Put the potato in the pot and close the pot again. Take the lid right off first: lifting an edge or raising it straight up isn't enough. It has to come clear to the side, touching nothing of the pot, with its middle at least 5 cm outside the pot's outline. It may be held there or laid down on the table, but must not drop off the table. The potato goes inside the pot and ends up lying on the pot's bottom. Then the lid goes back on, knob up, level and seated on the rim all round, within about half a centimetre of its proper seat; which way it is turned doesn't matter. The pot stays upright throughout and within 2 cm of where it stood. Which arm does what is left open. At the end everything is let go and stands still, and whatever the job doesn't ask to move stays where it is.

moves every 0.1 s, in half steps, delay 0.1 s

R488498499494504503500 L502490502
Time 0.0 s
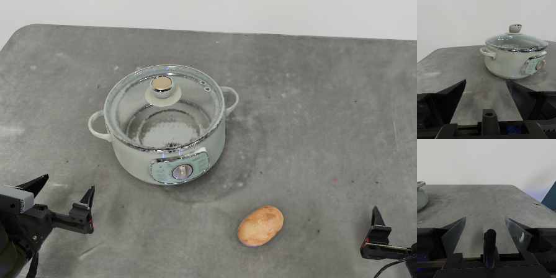C552 R584629314511528595599502488088 L441629328522530593597501477088

R476496500489508507500 L504480504496502500500
R466492499481518512500 L511460509496504502500
R462490498475526514500 L513446513496506502500
R460488498473530517500 L518440516494508503500
R460490498474534519500 L522436520492508503500
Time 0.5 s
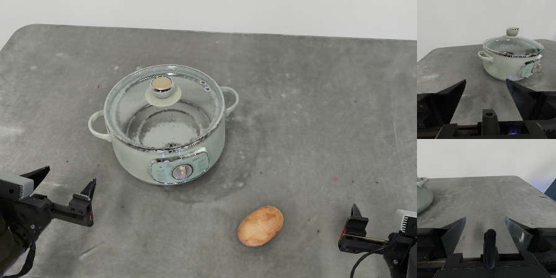C552 R574627314513543589598506483088 L443623330524535591597501474088

R455494496472532519500 L530440523492508503500
R455496494472532519500 L532442525490508503500
R455500494471530517500 L533448529490508503495
R453502492471530517500 L537452533490508503495
R451504492469528517500 L542460536488508503500
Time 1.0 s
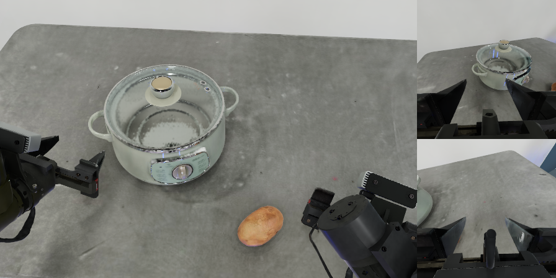C552 R559625314522567571591512460088 L451609337531543585594502466084

R449506491467528517500 L544460538490506503500
R449508491467526515500 L546466540490506503500
R449508491467526515500 L546472542490508503500
R449510491467524513500 L548478544490508503500
R449512489469524513500 L552480543492508503500
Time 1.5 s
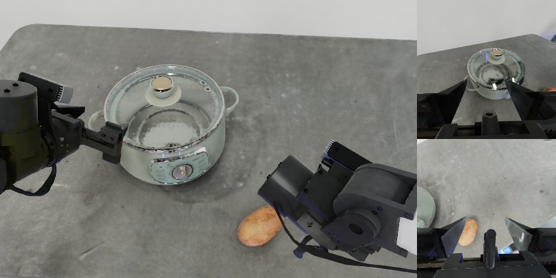C552 R545626314522586547580512441088 L462603346534551579592501460084

R451514489469524513500 L552484541492506503500
R455514490471522511500 L546486540494504501500
R471512493476516506500 L531492527496504500500
R479512492480514504500 L524492522496502500495
R481512494482514504500 L522492518496502500495
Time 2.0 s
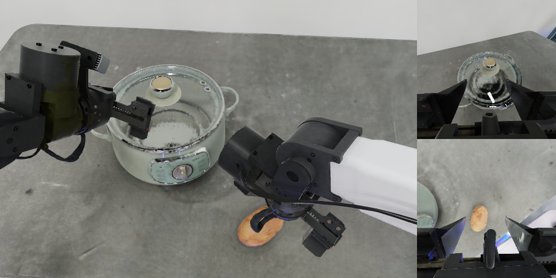C552 R533628313517595527570507429088 L471601354536556574590500456082

R481512494484512503500 L522494518
R487510493486510501500 L517496514498502500500
R493508495488508499500 L513496513
R496510496490508499500 L513494511
R496510496490508499500 L513494511500502500500
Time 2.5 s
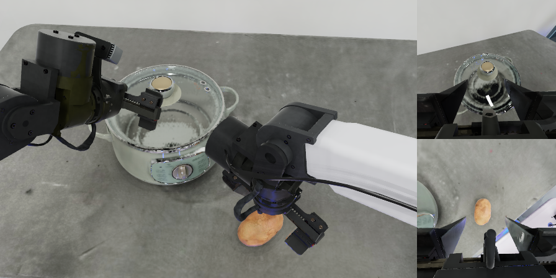C552 R528629312514597518566505425088 L474601356537558573590499456079

R494510497490508499500 L513494511
R493510495490508499500 L513494511500502500500
R500508496492506499500 L513496509
R506506495494504497500 L509496507
R508504497495502494500 L504494504
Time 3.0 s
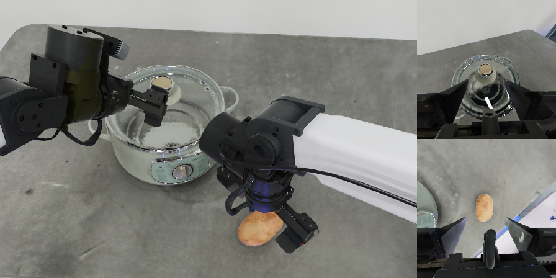C552 R525630312511599512562503422088 L476601358537558572589499455079

R508506497497502494500 L504494504
R510506497497502494500 L504494504
R510506497497502494500 L504494504
R508504497 L502496504
R506502499
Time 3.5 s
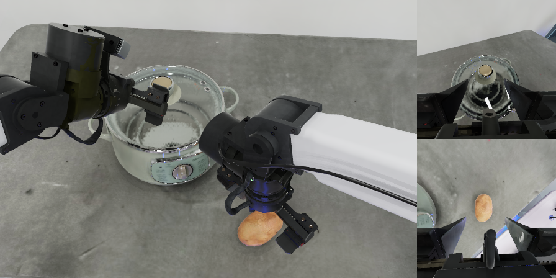C552 R526631311513599511562500421088 L476601358537558572589499455079

R504500502
hold
hold
hold
hold
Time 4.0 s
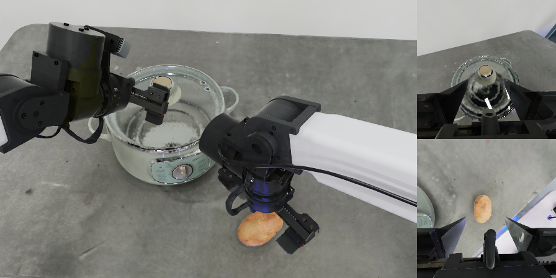C552 R527631312514598511562500421088 L476601359537558572589499455079

R498518504 L505508512
R499534508500504500500 L510516523
R497548512 L515520531
R495552514502506502500 L515518535
R495556513 L515520535500500500493
R497556512 L515522535500500500493
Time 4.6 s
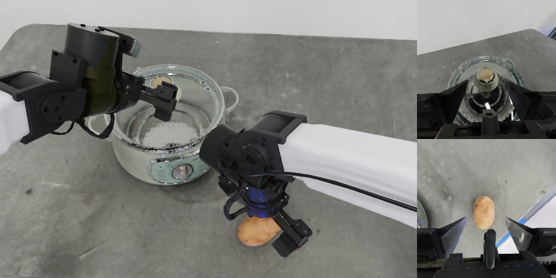C552 R527642313515598510559499419088 L479606365536559572590499455076

R501548510 L515518531502500500490
R501540510 L514514525502500498493
R499520506500500502460 L509506515502500498460
R498508504500500502460 L505502506502500500460
R498502500500498502460 L502498502500500500472
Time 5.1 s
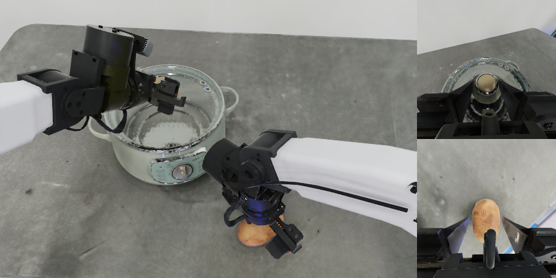C552 R527649315515598510558500418055 L482609370537559572590499455045

R496500500500498500475 L502498502500500500481
R498500500500498500478 L502498502500502500481
R498500498500498500479 L502498502502502500481
R498502498500498500479 L500498500
R498478500 L500482502
R498456500500496502490 L500464502
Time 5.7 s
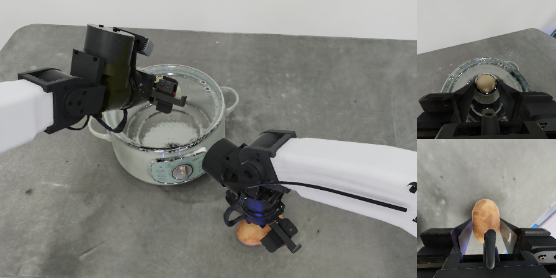C552 R527649315515598510558500419052 L482609370536559572590499455045

R494436505504482500490 L498444502
R493432507508470499490 L501426506506500497490
R491436511510462497490 L474420506508492495490
R493440513512460497490 L446416507512484495490
R493450511510464495490 L426436505512478495490
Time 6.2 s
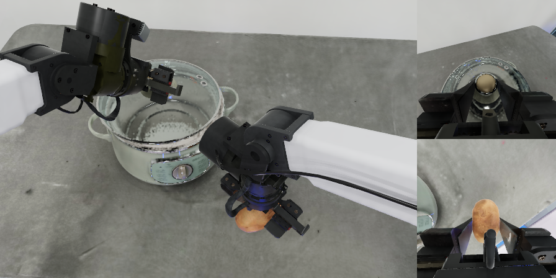C552 R525634317511598519574505433052 L477601368533563570591499458045

R495458511508470495490 L422456505512478495490
R495464511508472497490 L424470503510478495490
R497474506506480499490 L450476503510486495490
R495472509506480499490 L452474502512486495490
R493468511508478497490 L442472503512484495490
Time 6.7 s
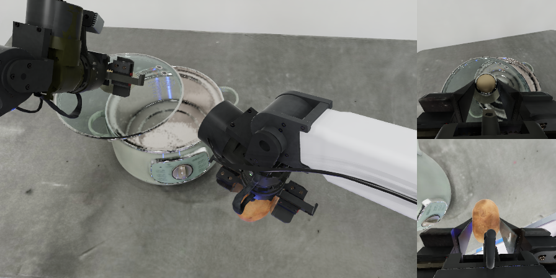C552 R524626319508596525586506449052 L460600367521563574596500472045

R491462513510476499490 L426468505512480495490
R493474509506482499490 L448468507512484497490
R493476511506482499490 L450472505512486497490
R489474513508478499490 L444476501512484495490
R487468515510474499490 L426474501512480497490
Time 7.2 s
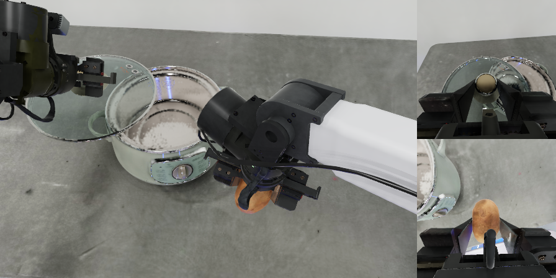C552 R522620321504595531593507464052 L446600366511563577599499486045

R489476513508482499490 L448470505512486499490
R487478515508482499490 L448470505512486499490
R486476517508478501490 L442474503512486497490
R482472520510472501490 L426474503512480499490
R485480515508482501490 L450474505512488501490
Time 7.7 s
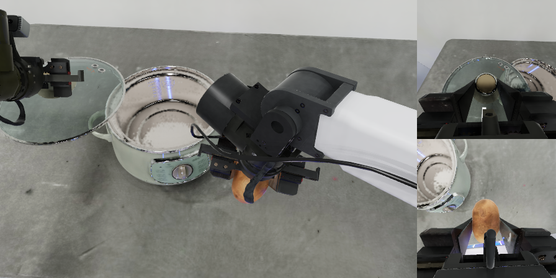C552 R520616323500594535597508479052 L432600365501563578600499499045

R480478522508476501490 L456472504512490501490
R475472528510468501490 L452472504512490499490
R467470535512460501490 L462472506512492501490
R463474538512458501490 L485472507512496503490
R460478540512458503490 L503470510512502501490
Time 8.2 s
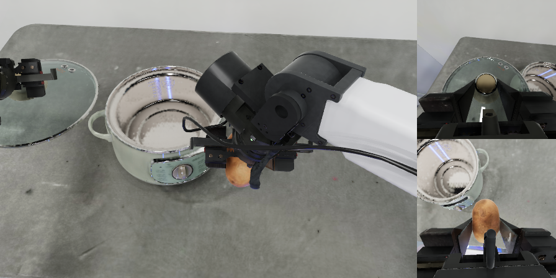C552 R515610329491591541600507506052 L420600364492563577599500510045

R458478540512458503490 L505470510514502501490
R456480542514456503490 L503470510514502501490
R454482542514456503490 L503470512514502501490
R452486545512456503490 L501474512510502501490
R452488545512460503490 L501482506506500499490
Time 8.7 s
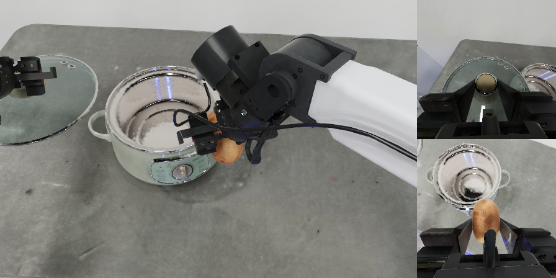C552 R507607338478587543593504537052 L421598365493560580600499509045

R465490531510472503490 L500488504
R470490525508476503490 L500492502
R470490525507478505490 L500494502
R470492527507480505490 L500496502
R474494523506482503490 L500496502
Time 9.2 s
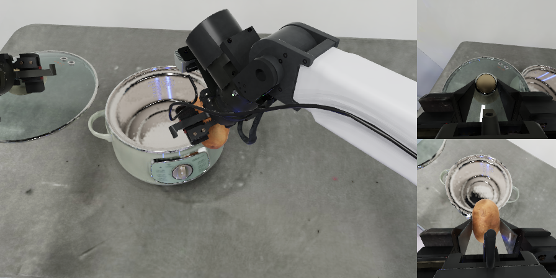C552 R501607344471586543584502554052 L421597365493559580600499509045

R477492516507486505490
R479492514505488506490
R479492516505488506490
R477494516505488506490
R479494516505488506490
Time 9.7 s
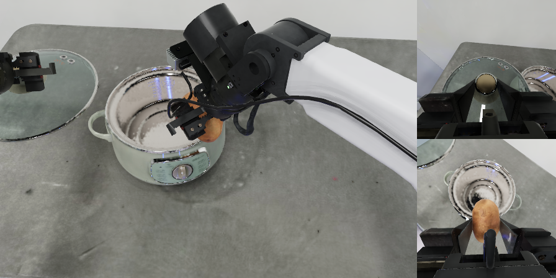C552 R499607347468585542579499561052 L421597365493559580600499509045

R481492514505490506490
R487492509503494506490
R489492507503498506490
R488494505
R488494505
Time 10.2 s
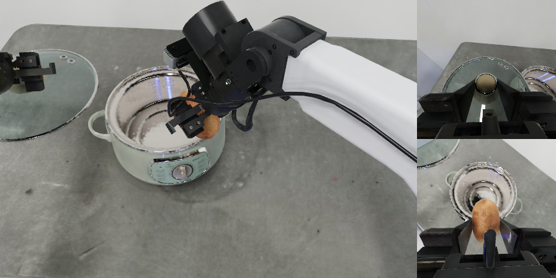C552 R498606348466584542577499564053 L421597365493559580600499509045

R488494505
R492496503
R494496503
R498498500
R498498500
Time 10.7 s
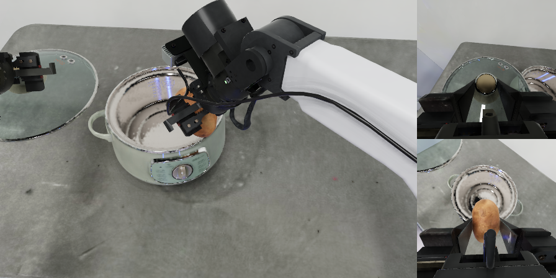C552 R496606348464583543577500564053 L421597365493559580600499509045

hold
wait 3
R485506515498500498490
R471514533496500496490
R462530544493498495490
R460540544491498493490
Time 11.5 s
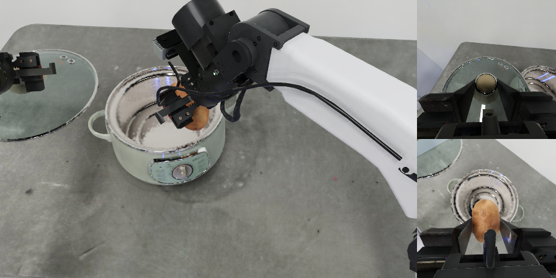C552 R491607354465584542576500564053 L421597365493559580600499509045

R467536537493500495490
R477548530493500495490
R479558528493500495490
R484550522496500496490
R490554517496500496490
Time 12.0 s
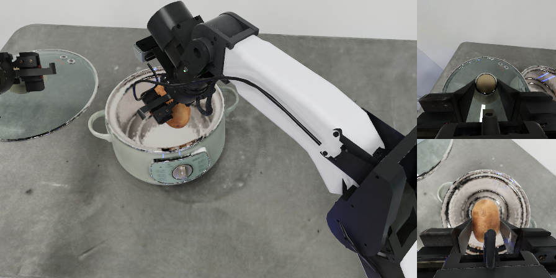C552 R484619362468587537576500565053 L421597365493559580600499509045

R488548517
R488550519498500498490
R493546513
R495536511
R495528511
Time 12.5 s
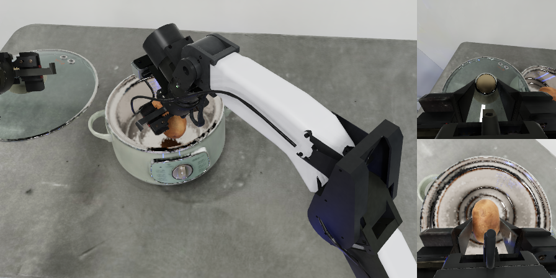C552 R481628364469588536576501565053 L421597365493559580600499509045

R497526508
R501520506
R501516506
R499516506
R498522504
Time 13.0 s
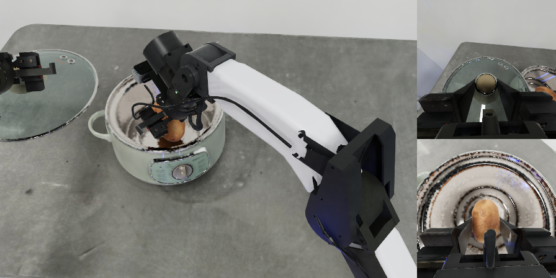C552 R481632365468587537576501565053 L421597365493559580600499509045

R498524504
R500520504
R500514504
R500510502
R502506502500500498517
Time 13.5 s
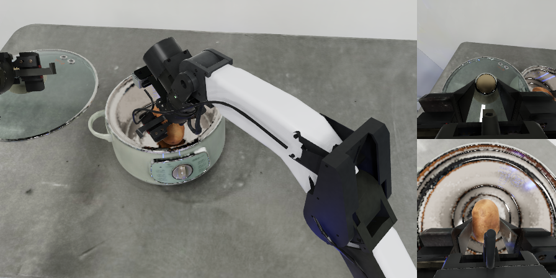C552 R480634366468588536576501565053 L421597365493559580600499509045

R502506502500500498517
R502506502500500498514
R502508500
R502506500
R502504500
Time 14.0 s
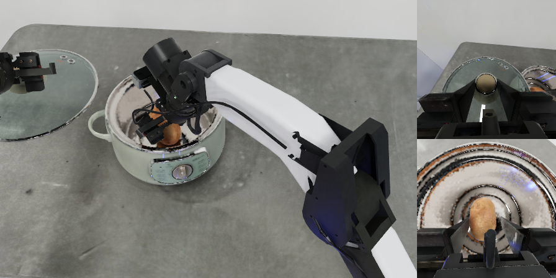C552 R480635366468588536576500565069 L421597365493559580600499509045

hold
hold
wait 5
R504480496
R507458493
R513434487
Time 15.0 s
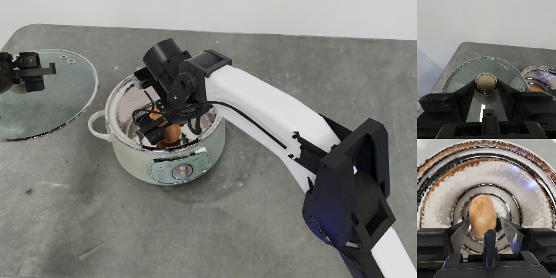C552 R481633365469588535576500565069 L421597365493559580600499509045

R514418483502500504500
R514428483
R518434478504500504500 L518500500500506500490
R525436470 L534500501500510500490
R527428465 L544502502500512500490
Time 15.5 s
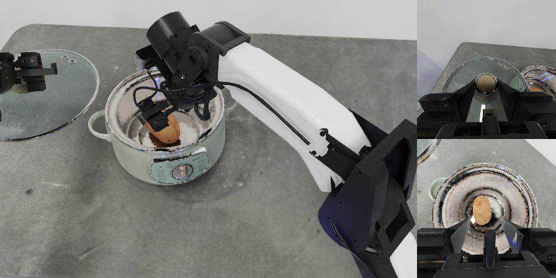C552 R485618361468587537576501565069 L424597366495559581600500506045

R534442457504500504505 L559502505500516500490
R541464446502500502505 L569502506498518500490
R543468448 L577502507498520500490
R523472472 L547498504500512500490
R525478470504502504505 L546500502500512500490
